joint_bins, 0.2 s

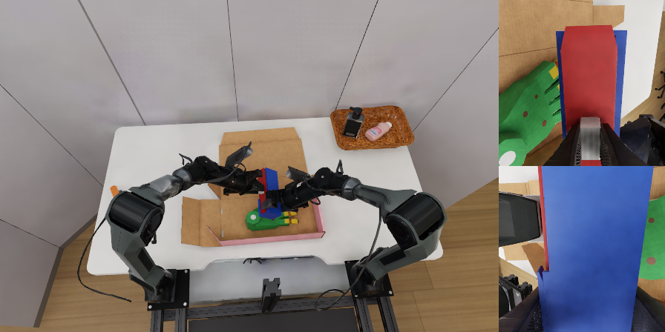R joints 31 89 -41 57 37 -12, 202 -42 146, 0 65 -76, 3 -76 -64, 56. L joints -29 102 -55 -68 43 19, 260 -3 163, 1 -74 -68, 2 -68 74, 13. Camera -147 23 1051, 48 0 -88, -4 -100 -2

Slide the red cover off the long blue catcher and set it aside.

129 128 128 128 129 128 40 129 128 127 129 127 127 0
